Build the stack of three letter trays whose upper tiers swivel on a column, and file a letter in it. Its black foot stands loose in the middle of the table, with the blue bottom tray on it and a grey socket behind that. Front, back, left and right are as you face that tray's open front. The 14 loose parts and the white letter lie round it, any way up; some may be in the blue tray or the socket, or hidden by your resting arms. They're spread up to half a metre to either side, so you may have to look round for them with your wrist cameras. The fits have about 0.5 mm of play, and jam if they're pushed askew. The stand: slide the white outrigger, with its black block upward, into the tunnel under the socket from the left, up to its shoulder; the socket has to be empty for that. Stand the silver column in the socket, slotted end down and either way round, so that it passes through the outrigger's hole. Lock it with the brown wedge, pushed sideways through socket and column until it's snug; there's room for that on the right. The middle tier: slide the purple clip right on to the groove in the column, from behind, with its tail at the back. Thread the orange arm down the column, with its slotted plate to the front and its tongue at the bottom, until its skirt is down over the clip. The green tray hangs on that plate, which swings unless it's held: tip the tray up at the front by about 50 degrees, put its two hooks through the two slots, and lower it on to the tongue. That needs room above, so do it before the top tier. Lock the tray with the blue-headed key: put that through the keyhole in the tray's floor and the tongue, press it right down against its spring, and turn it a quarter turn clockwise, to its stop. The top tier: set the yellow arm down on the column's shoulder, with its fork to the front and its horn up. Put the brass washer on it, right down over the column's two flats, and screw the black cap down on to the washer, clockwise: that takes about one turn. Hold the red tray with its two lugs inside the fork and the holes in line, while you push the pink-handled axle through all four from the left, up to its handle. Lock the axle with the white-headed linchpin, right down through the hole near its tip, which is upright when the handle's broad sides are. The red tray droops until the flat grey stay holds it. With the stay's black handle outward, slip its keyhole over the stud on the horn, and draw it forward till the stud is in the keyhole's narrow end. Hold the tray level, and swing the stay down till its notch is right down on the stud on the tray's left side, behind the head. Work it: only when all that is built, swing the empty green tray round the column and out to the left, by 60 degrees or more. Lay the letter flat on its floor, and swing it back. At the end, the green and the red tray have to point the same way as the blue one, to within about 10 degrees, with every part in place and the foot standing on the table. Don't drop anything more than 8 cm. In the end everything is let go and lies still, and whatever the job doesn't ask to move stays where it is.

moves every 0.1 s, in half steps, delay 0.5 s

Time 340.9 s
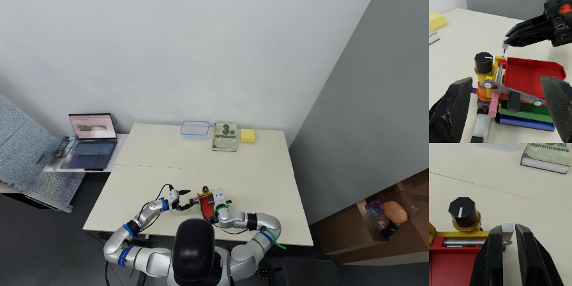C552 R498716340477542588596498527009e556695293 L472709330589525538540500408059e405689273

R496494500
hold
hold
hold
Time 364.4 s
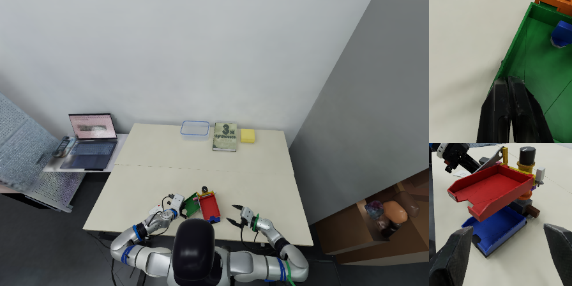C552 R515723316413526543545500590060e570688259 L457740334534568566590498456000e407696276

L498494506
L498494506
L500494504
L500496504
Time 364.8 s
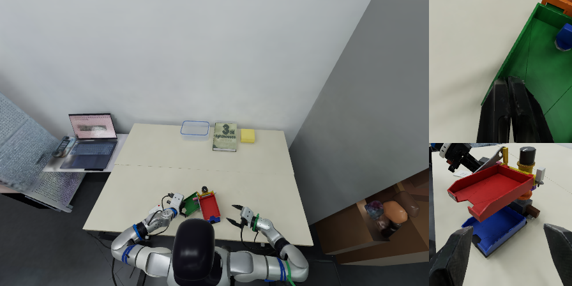C552 R515723316413526543544500590060e570688259 L457740335533568566590498457000e407697276

hold
hold
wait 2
L497490484
L494480469
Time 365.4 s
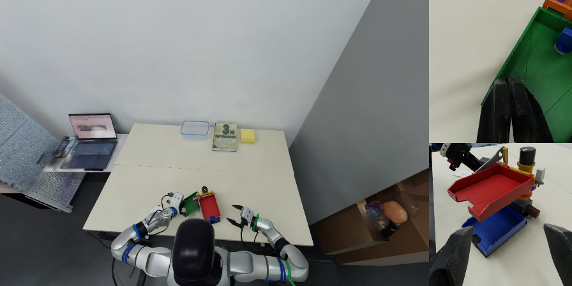C552 R515723316413526543544500590060e570688259 L457740336533567566591498458000e407697276

L469462466498506498500
L446448472496512496500
L427452484496518498500
L434460495498522494500
L433470505500522494500
L453476510502514494500
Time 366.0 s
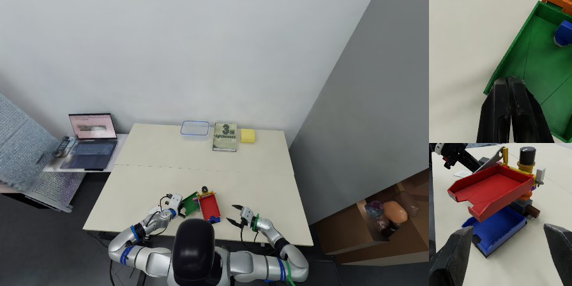C552 R515723316413526543544500590060e570688259 L455738332532568566590498457000e406692274

L448492504500514498540
L432510491494516504540
L409518485491518511540
L433514487493512510540
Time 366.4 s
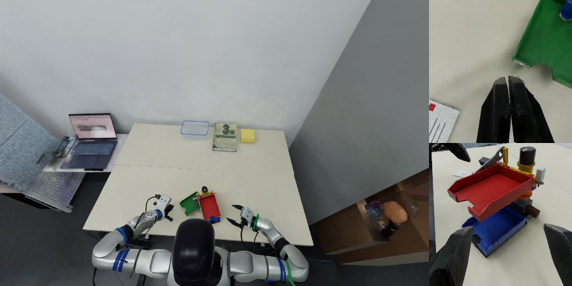C552 R515723316413526543544500590060e570688259 L442732328538572558586496449000e405672268

L433522485493512512537
L429532479491516515522
L413538477489518519507
L433526483491512517500
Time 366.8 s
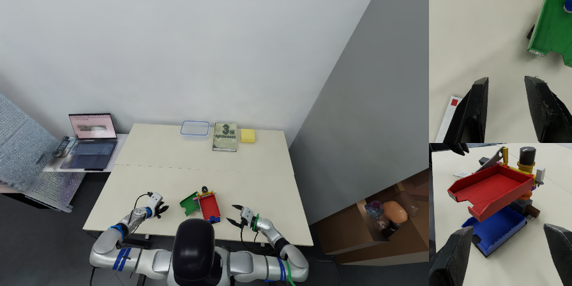C552 R515723316413526543544500590060e570688259 L433731328545572553580494440036e407666268

L441528484491510515500
L449530484493508514500
L449534484493508514500
L455528485493506514500
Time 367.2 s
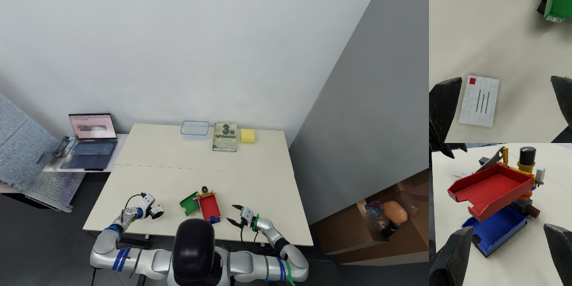C552 R515723316413526543544500590060e570688259 L423734325547576545574495433079e406669268

L463522485493506512500
L467520485493504510500
L473518488493502508500
L475516488495502508500
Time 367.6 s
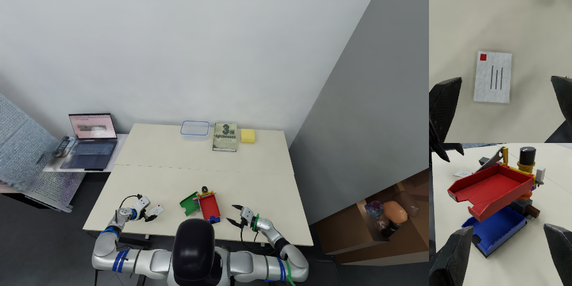C552 R515723316413526543544500590060e570688259 L415739323545580539569497428079e405675267

L477516488495502508500
L477516488496502506500
L477516490496502506500
L481512491496500506500
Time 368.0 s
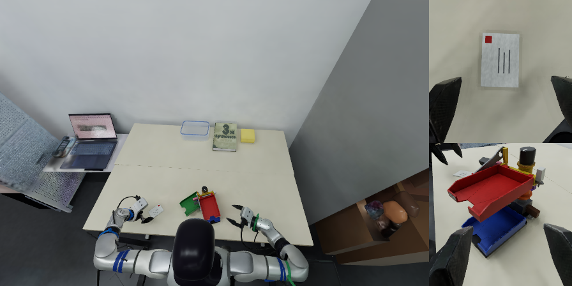C552 R515723316413526543544500590060e570688259 L410742322543583535566498425079e404679267

L485506491
L490504493
L490504493
L490504493
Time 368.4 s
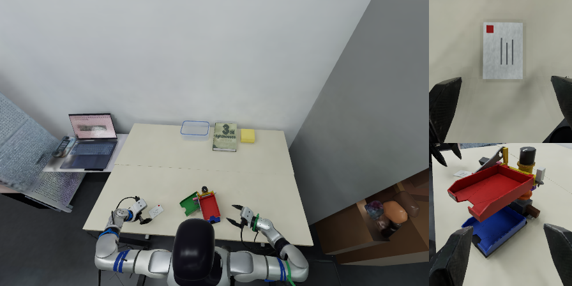C552 R515723316413526543544500590060e570688259 L408744321541585533565499424079e404681267

L490504493
L492502495
L494502496
L496502498
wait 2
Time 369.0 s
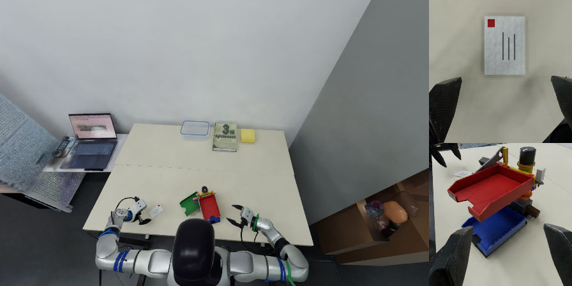C552 R515723316413526543544500590060e570688259 L407745320540585533564499423079e404682267

hold
hold
L508514505502502498487
L513526509502502498487
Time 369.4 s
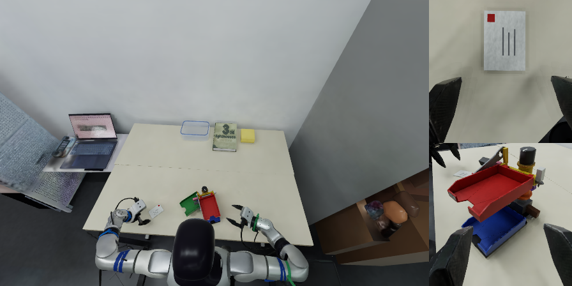C552 R515723316413526543544500590060e570688259 L406745320539586532565499424079e404681267

L515532509502502500492
L510528507
L506518502
L506516504
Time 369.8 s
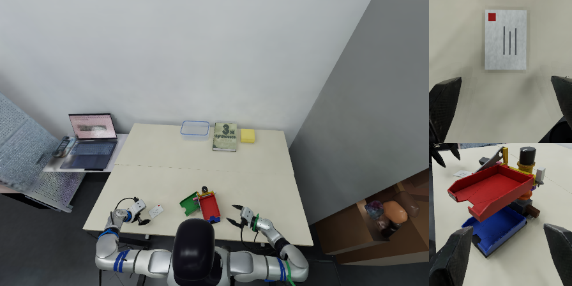C552 R515723316413526543544500590060e570688259 L406745320539586532565499424077e404682267

L506514504
L508516507
L506516504
L508516505
